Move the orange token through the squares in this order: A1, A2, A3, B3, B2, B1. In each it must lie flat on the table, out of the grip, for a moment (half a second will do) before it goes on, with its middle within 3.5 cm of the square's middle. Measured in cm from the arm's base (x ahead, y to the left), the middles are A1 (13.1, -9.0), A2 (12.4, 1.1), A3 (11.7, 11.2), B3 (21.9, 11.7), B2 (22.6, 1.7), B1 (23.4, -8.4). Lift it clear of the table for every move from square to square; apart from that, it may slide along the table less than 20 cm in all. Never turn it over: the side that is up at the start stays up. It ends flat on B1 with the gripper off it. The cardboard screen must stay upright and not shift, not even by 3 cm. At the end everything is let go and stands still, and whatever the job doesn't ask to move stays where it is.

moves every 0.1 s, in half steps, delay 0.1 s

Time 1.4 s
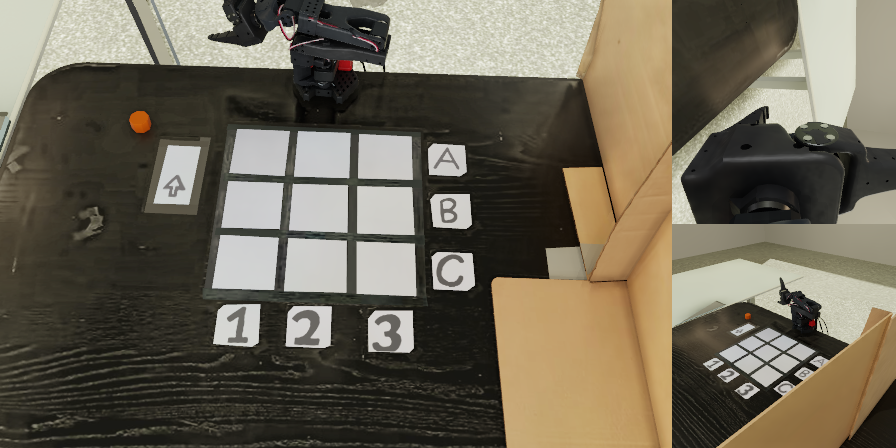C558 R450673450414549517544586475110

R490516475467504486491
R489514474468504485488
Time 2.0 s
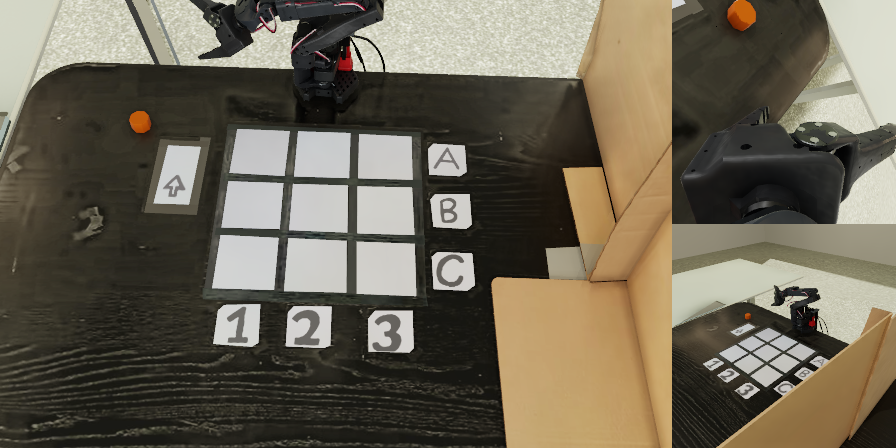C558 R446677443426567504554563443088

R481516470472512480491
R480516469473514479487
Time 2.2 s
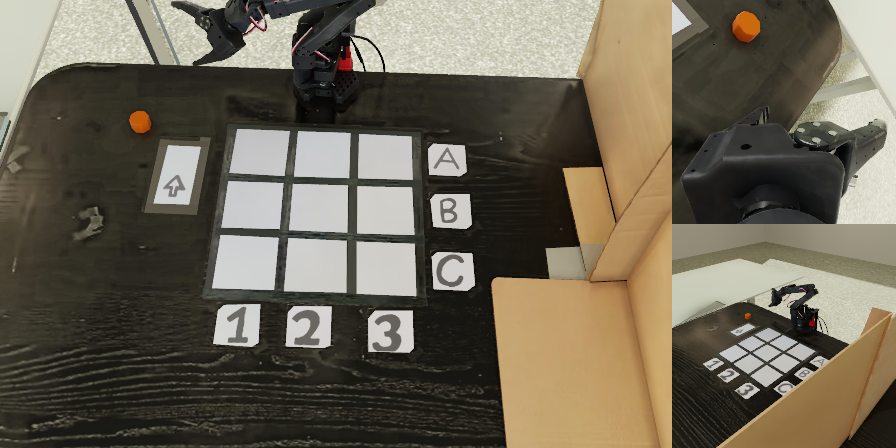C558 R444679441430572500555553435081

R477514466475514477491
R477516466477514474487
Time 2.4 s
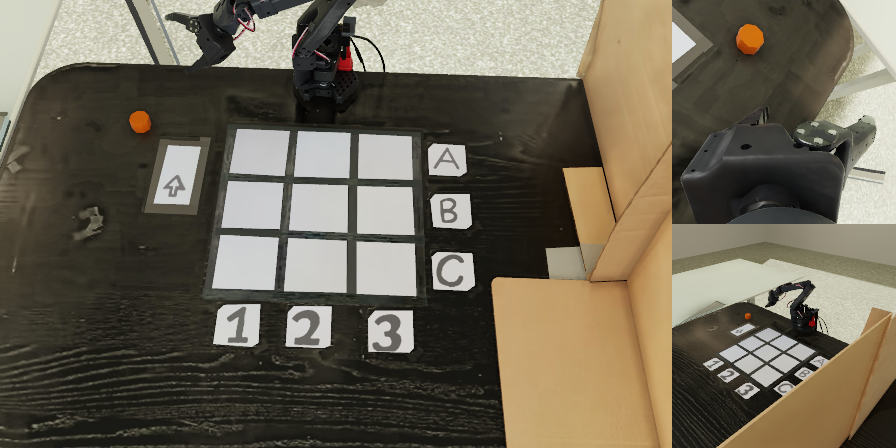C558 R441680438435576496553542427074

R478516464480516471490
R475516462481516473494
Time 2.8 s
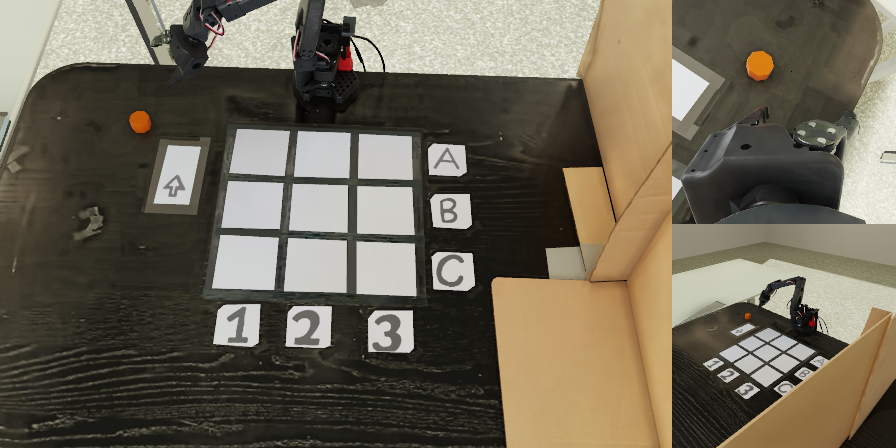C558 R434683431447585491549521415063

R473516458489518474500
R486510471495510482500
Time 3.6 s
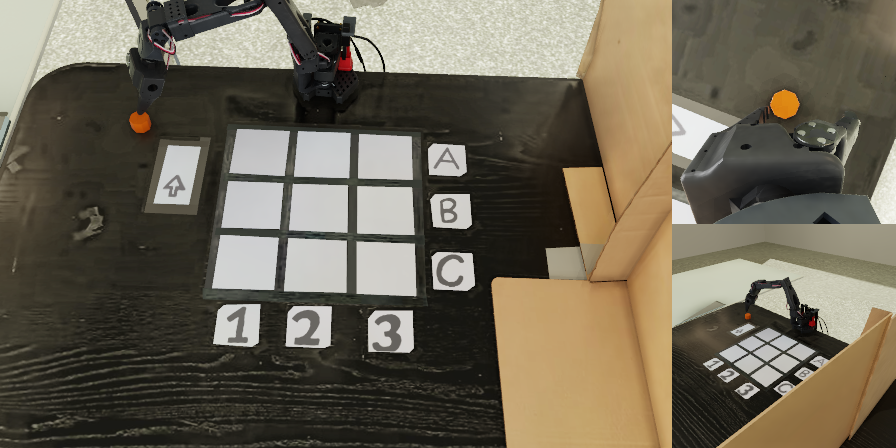C558 R426686420465593489535502406063

R501502487500502494500
R499504486500504492500
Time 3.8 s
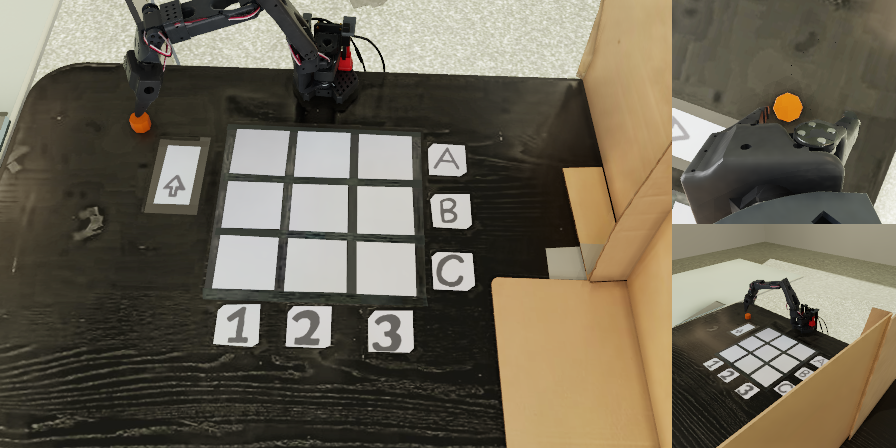C558 R425687419466593489533501406063

R498504485500504492500
R499504486500504492500
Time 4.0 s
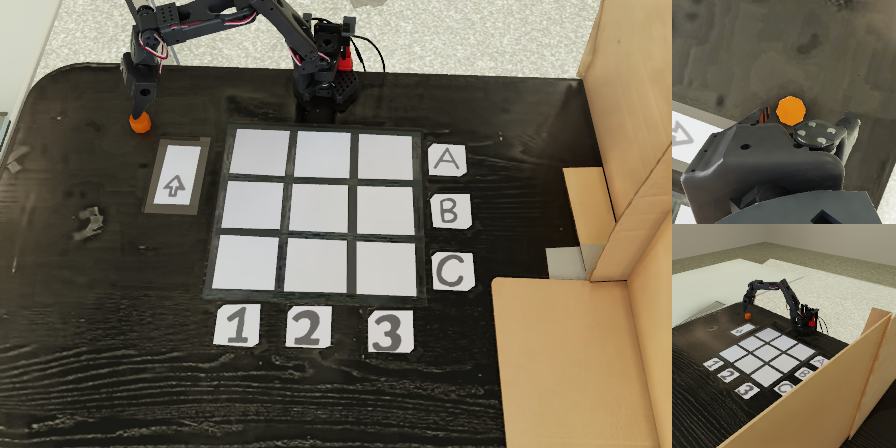C558 R424687418467594489532500405063

R501504490
R505502494
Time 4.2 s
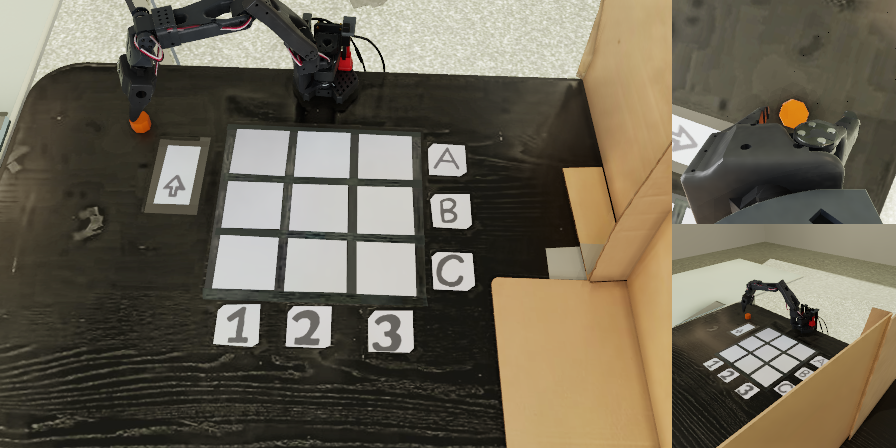C558 R424687417469594489530499405063

R507500495
R507500495
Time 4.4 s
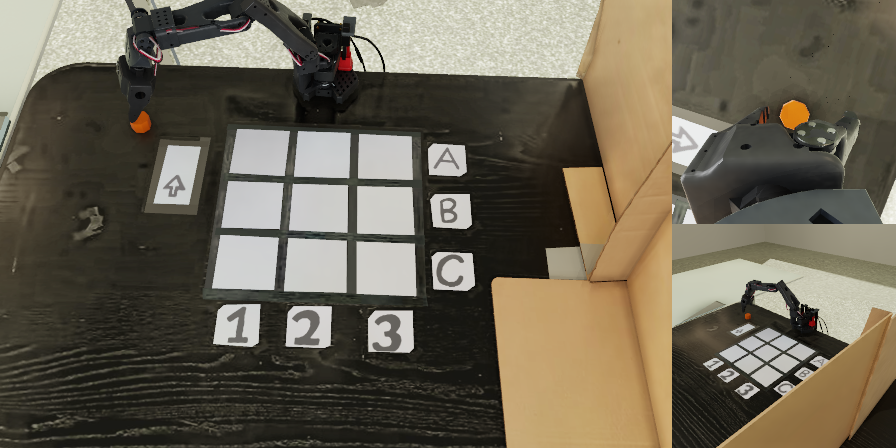C558 R424687417469595489530499405063

R507502495
R507502495
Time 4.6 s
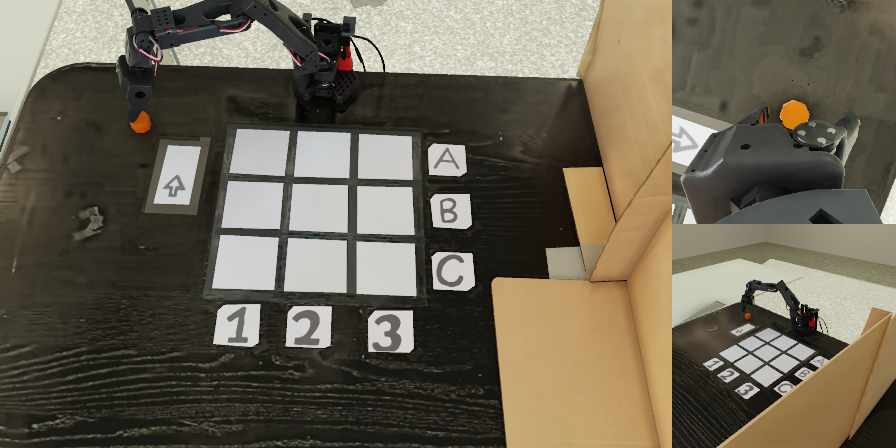C558 R424687417469595489530499405063

R504502498
hold
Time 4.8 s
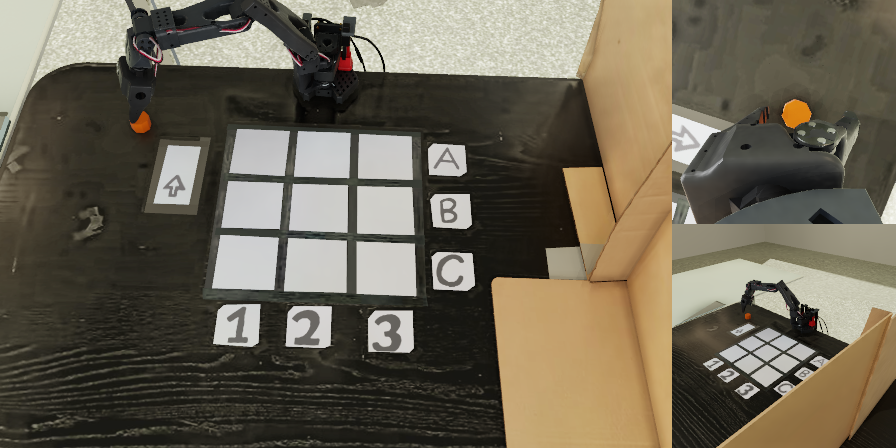C558 R424687417470595489530499405063

hold
hold
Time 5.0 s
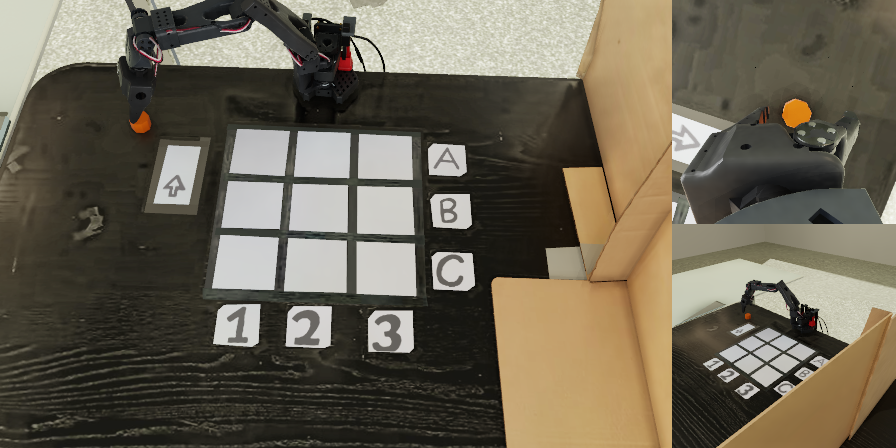C558 R424687417470595489530499405063

R506512500
R507522501500500497500
R503532500
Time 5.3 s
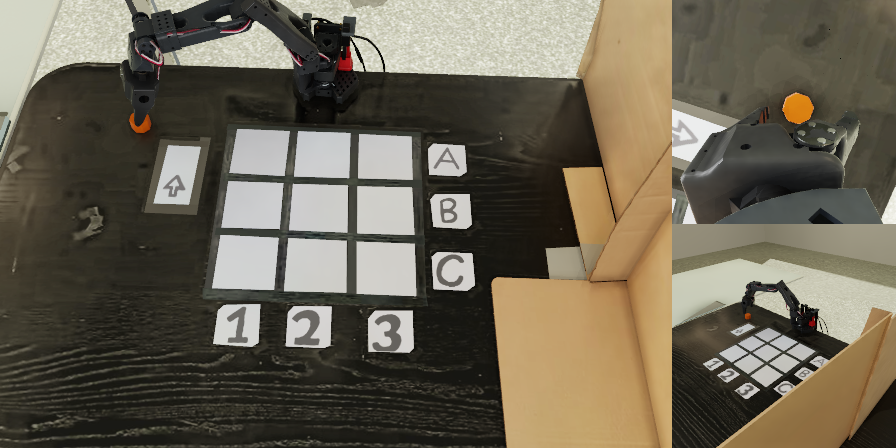C558 R426690417474596491530499405063

R499534499
R500530500
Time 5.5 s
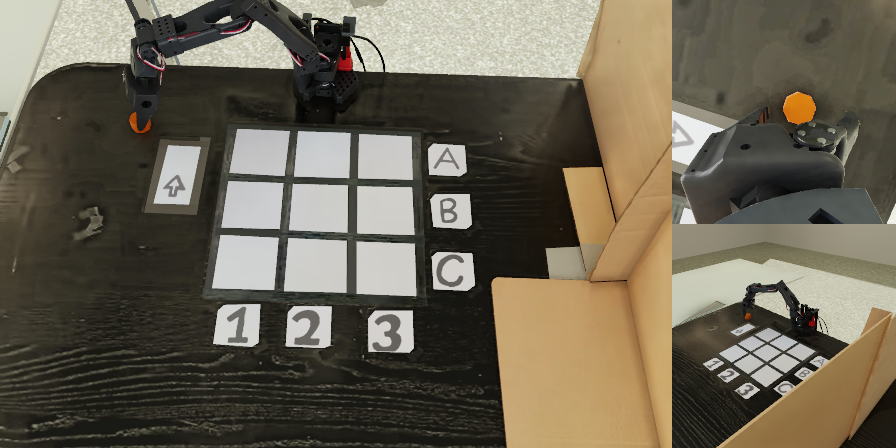C558 R426693417473596490530499405063

R500522500
R495510509500504500476
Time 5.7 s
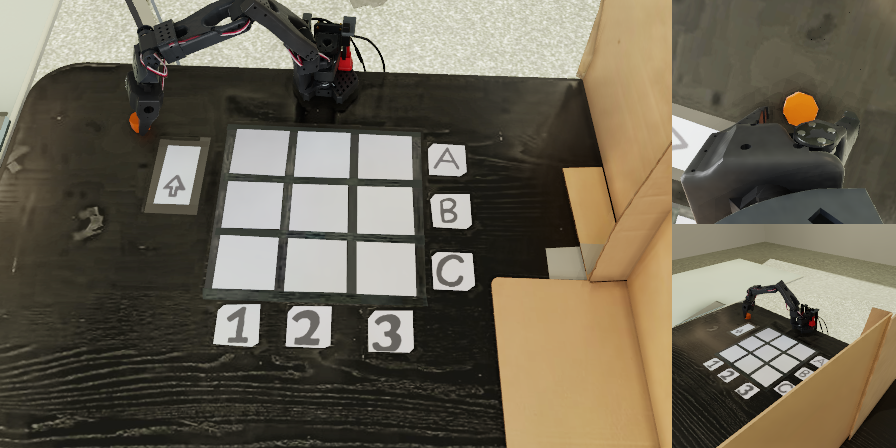C558 R426695417473596490530499405063

R493504520500508500476
R491500522500508503462
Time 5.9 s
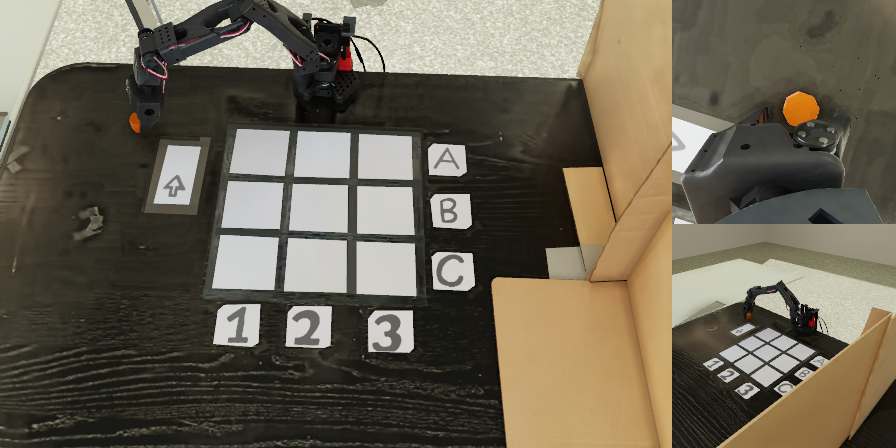C558 R426696417473596491530499405049

R491500519500506503474
R495492509500502503484
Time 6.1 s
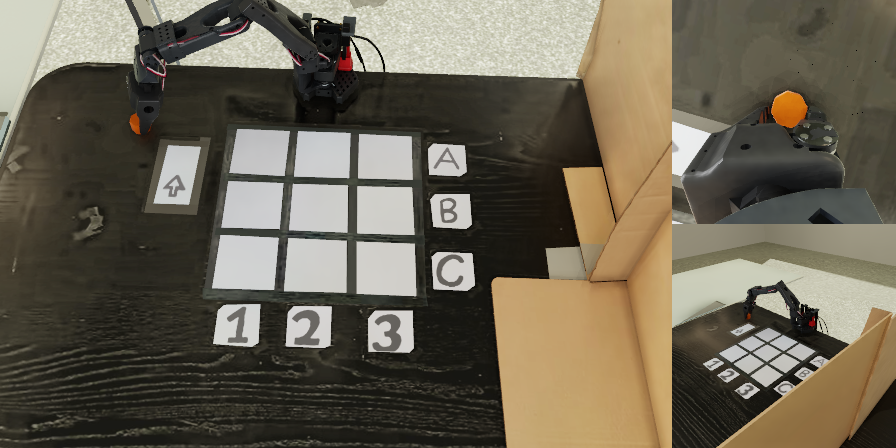C558 R426696419473596491528499404031

R497482506500502503488
R513468501500498500488
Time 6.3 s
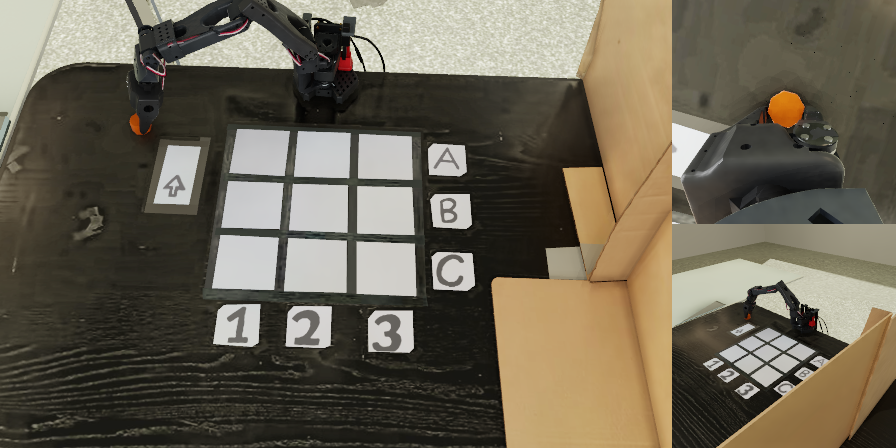C558 R425696419473596491527499404029

R525454496499496501488
R542462492500492503490
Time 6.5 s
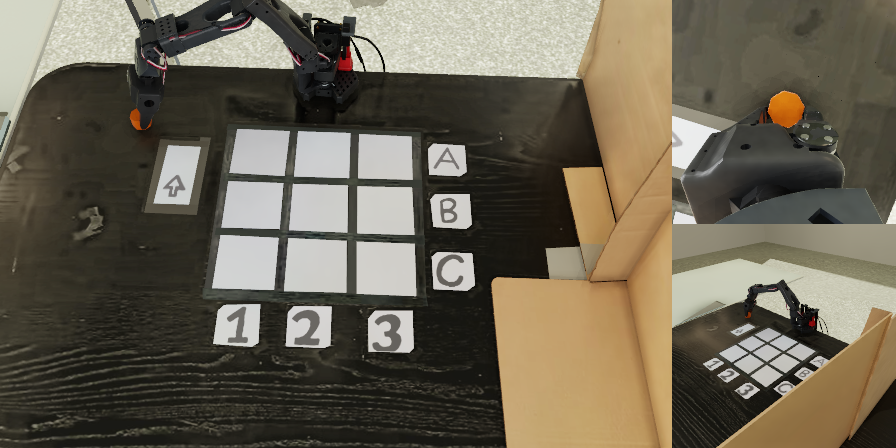C558 R427692420473596491527499404029

R557474487499486501490
R563486486499484501490
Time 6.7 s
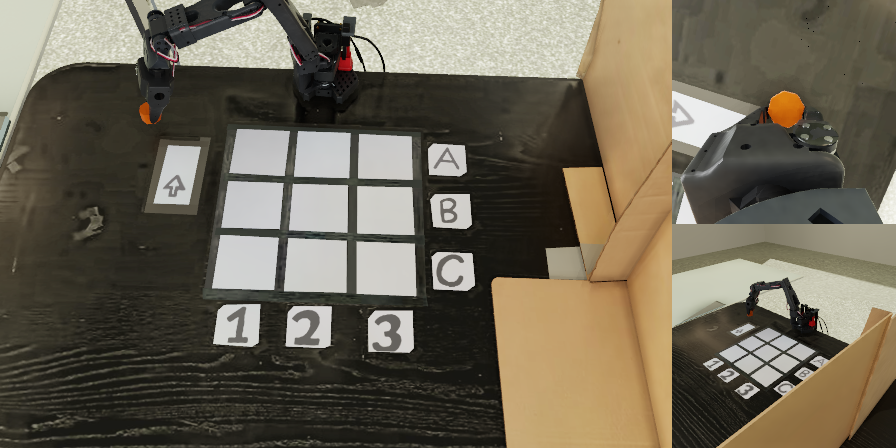C558 R433689419475596491530499405029

R561494485499484504490
R564498485499482501490
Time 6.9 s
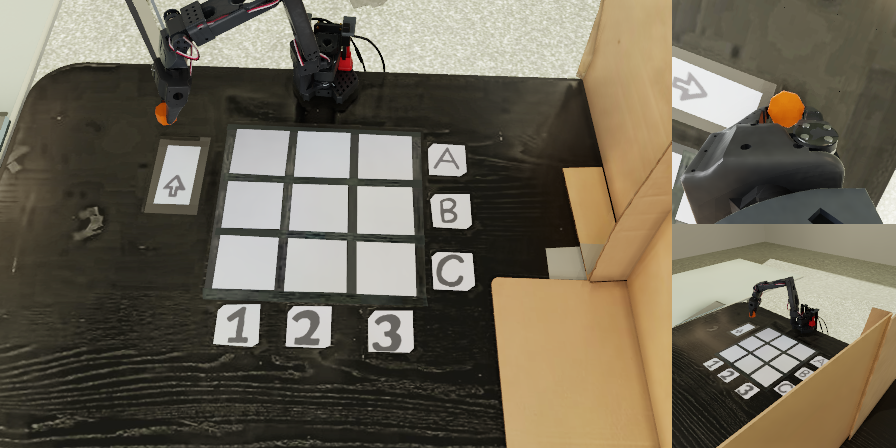C558 R439688417476596489536499407029

R563496484497480503490
R563496484497476503490
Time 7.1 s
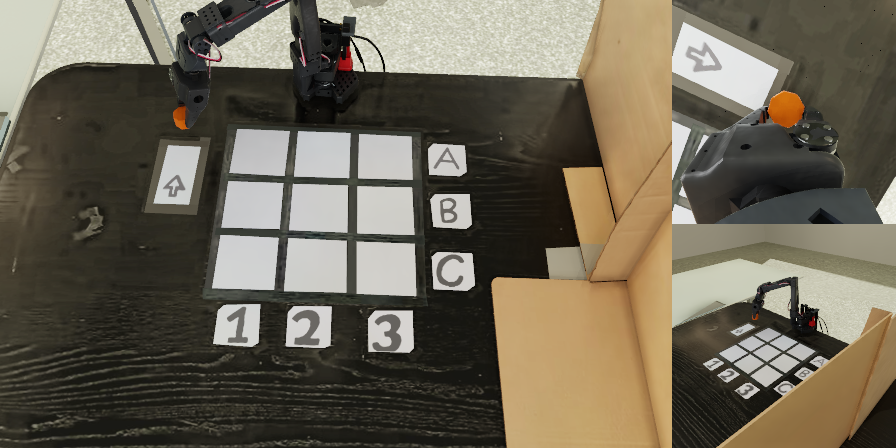C558 R447688416477597488542499409029

R563498484497476503490
R561498482497474503490
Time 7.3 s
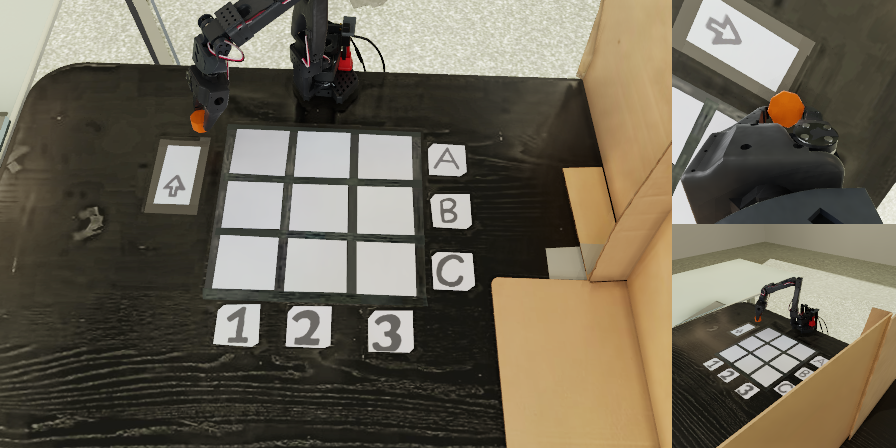C558 R454688414478597486550498413029

R561498482497470503490
R560506484497468503490
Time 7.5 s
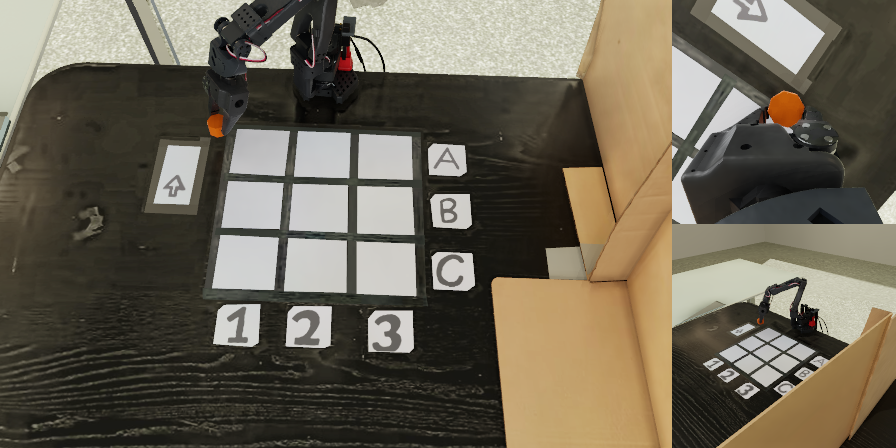C558 R460688412479596483559498419029

R554514487497470503490
R535510491497480503490
